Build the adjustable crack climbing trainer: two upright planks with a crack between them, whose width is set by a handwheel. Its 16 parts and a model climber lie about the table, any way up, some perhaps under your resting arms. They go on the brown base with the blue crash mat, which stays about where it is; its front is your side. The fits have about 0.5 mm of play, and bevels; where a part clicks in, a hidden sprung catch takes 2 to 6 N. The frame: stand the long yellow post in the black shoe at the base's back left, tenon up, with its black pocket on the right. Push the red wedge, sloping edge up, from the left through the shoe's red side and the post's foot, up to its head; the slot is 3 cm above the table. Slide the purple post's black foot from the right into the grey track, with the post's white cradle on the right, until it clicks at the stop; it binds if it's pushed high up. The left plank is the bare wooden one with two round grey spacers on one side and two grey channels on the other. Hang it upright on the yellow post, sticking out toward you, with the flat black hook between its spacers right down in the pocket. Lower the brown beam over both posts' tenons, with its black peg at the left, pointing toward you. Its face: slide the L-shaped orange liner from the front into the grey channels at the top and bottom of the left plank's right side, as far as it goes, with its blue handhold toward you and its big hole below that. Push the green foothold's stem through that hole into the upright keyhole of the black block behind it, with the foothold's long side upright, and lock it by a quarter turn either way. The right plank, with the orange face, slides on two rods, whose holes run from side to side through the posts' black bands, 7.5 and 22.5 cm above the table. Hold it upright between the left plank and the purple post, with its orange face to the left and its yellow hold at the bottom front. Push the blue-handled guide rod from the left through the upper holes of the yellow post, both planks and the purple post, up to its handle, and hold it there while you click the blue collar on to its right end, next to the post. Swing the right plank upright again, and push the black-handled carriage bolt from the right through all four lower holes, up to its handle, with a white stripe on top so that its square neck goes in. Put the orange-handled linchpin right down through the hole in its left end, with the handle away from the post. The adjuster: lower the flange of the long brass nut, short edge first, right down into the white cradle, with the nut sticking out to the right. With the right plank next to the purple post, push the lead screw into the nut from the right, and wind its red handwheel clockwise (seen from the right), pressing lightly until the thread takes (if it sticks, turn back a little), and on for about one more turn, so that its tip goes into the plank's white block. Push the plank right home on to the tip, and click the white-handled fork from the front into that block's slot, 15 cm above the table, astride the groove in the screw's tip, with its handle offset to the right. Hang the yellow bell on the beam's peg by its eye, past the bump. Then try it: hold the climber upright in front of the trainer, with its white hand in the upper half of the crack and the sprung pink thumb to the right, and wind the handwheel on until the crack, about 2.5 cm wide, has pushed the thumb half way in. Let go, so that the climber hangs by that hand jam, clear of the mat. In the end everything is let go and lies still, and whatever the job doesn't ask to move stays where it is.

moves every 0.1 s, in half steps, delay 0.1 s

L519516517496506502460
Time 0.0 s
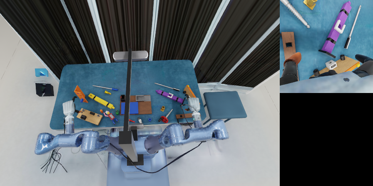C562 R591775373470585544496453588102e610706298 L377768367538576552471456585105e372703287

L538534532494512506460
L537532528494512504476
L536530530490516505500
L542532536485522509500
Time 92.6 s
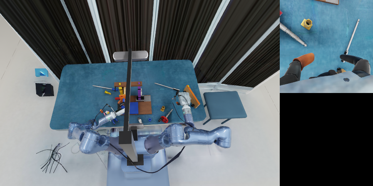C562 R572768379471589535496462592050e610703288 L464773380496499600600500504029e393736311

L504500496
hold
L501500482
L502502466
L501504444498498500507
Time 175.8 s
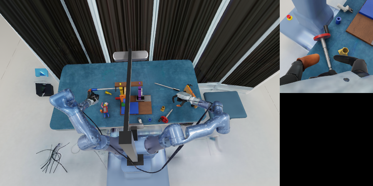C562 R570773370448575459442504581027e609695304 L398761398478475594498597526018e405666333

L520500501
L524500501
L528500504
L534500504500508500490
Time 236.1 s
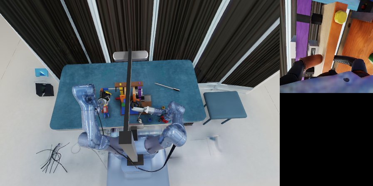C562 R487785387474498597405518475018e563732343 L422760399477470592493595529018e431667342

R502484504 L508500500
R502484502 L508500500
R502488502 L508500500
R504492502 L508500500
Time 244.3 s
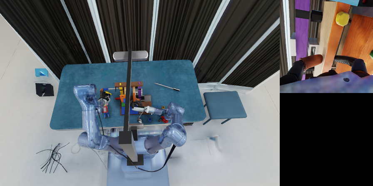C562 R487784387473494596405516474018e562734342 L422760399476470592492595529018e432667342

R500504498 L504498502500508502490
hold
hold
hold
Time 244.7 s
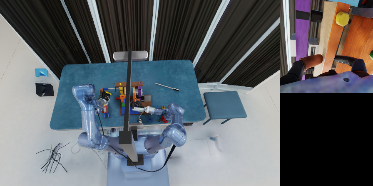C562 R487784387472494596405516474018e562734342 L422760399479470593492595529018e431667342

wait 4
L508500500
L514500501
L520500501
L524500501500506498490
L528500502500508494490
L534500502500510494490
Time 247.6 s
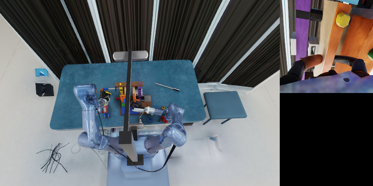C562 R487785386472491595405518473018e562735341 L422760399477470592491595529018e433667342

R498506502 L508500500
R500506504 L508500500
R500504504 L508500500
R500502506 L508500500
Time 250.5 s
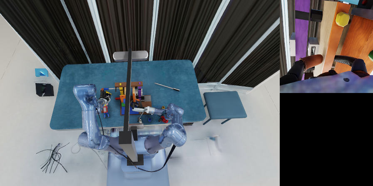C562 R487785387471491595405518473018e561736341 L423760399480470593494595529018e432666342

L534498504500506498490
L500500500500500500490
L500500500500500500490
hold
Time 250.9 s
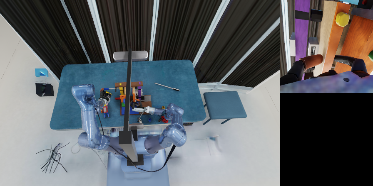C562 R487785387471491595405518473018e561736341 L423760399479470593494596529018e431666342

hold
hold
hold
R500500500502498502490
R502500500506498502490
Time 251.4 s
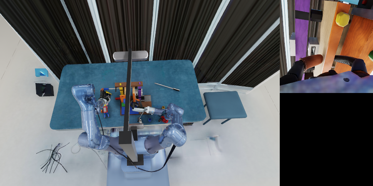C562 R487785387471490595405517473018e561736341 L423760399479470593494596529018e431666342

R502498504 L506500500
R500498506 L510500501
R500496504 L508498500
R500492502 L508498500
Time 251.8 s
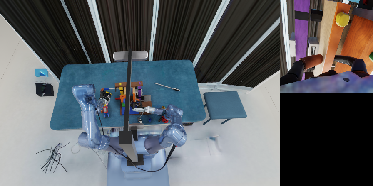C562 R487785387470489595405517473018e561738340 L423760399479470593494596529018e431666342

R500492500 L508500500
R500492498 L508500500
R500494496 L508498500
R502498496 L508498500
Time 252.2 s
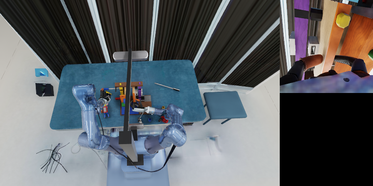C562 R487784386470489595405517473018e561737340 L423760399479470593494596529018e431666342

R502502498 L508500500
R502506498 L508500500
R500508500 L508498500
R500508500 L508498500
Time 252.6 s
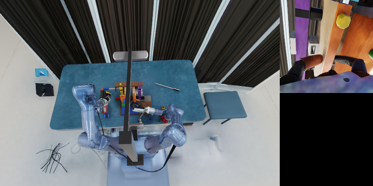C562 R487784386471488595405517473018e561737340 L423760399479470593494596529018e431666342

R500510502 L508500500
R500510504 L508500500
R500506506 L508500500
R500504506 L508500500
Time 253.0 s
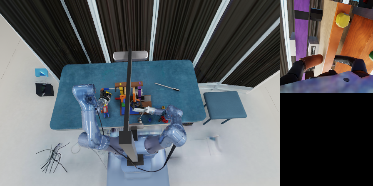C562 R487785387471488595405517473018e560739339 L423760399479470593494596529018e431666342

R500500504 L508500500
R500496504 L508500500
R500498500 L508500500
R500498496 L508500500
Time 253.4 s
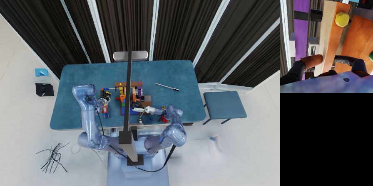C562 R487785387470488595405517473018e560738340 L423760399479470593494596529018e431666342

L508500500
L508500500
L508500500
L508500500
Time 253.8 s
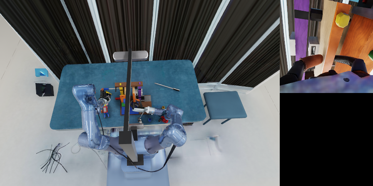C562 R487784387470488595405517473018e561738340 L423760399479470593494596529018e431666342

L508500500
L508500500
L508500500
L508500500
L506498500
L504498500
L504498500
L504500500
L504500502
L504498502
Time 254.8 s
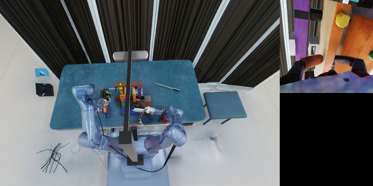C562 R487784387470488595405517473018e561738340 L423760399479471593494596529018e432666342

L504498500
L504500500
L504500500
L504498500
L510498501
L516500501
L522500503
L520500501
L526500501500506494490
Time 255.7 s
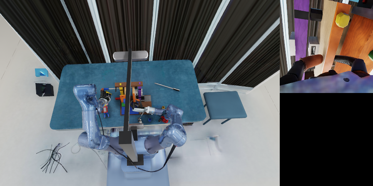C562 R487784387470488595405517473018e561738340 L423759399477470593493595529018e433666342

L532500502500508492490
L536500504500508496490
L500500500500500500490
hold
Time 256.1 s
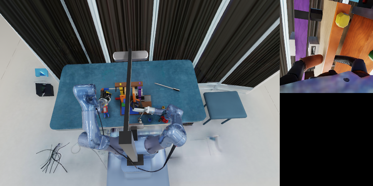C562 R487784387470488595405517473018e561738340 L423760399476471593494596529018e432666342

hold
hold
hold
R502500500504500502490
R502500500506500504490
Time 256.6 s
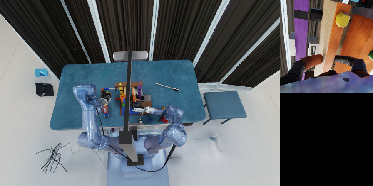C562 R487785387470487595405518473018e560738339 L423760399477471593494596529018e432666342

R500498502 L506500500
R500498506 L510500501
R500496504 L510500501
R500492500 L508500500
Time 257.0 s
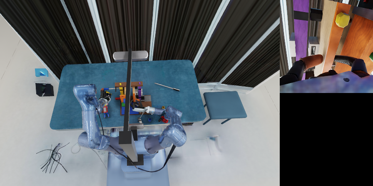C562 R487785388470486594405516473018e559740338 L423760399476471593494596529018e433666342

R500490498 L508500500
R500492496 L508500500
R500494496 L508500500
R500498496 L508500500
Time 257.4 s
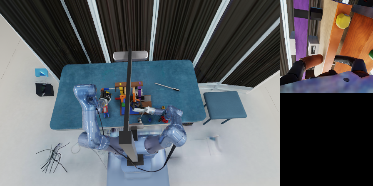C562 R487784387471486595405516473018e560739339 L423760399476471593494596529018e433666342

R500502496 L508500500
R500504496 L508500500
R500506498 L508500500
R500508500 L508500500
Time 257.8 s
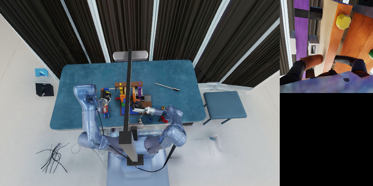C562 R487784387471485594405516473018e560740338 L423760399476471593494596529018e433666342

R500510500 L508500500
R500510502 L508500500
R500506504 L508500500
R498504504 L508500500
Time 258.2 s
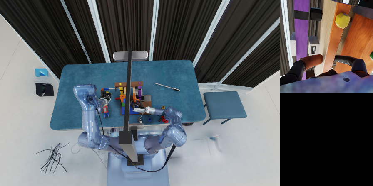C562 R488785388471485594405516473018e559741337 L423760399476471593494596529018e433666342

R498500502 L508500500
R498496502 L508500500
R500496498 L508500500
R502498494 L508500500
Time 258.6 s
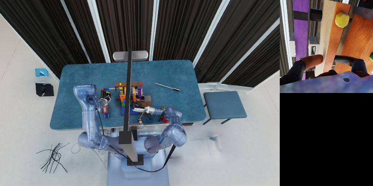C562 R487785387471486594405516473018e559741338 L423760399476471593494596529018e433666342

R500498496 L508500500
L508500500
L508500500
L508500500
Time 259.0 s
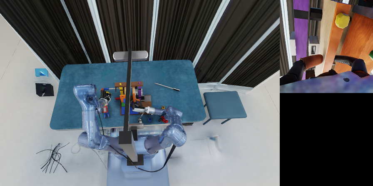C562 R487784387471485594405516473018e560740338 L423760399476471593494596529018e433666342

L508500500
L508500500
L508500500
L508500500
L506500500500504500490
L504498502500506502490
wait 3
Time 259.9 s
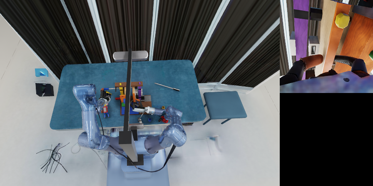C562 R487784387471485594405516473018e559740338 L423760399478471593494596529018e433666342

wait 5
L510500501
L516500501
L520500501
L520498501500506496490
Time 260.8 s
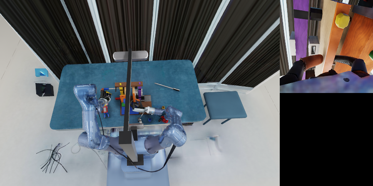C562 R487784387471485594405516473018e559740338 L423759400477470593492596529018e433666342

L526498499498510492490
L532498500498508494490
L536498504500506500490
L500500500500500500490
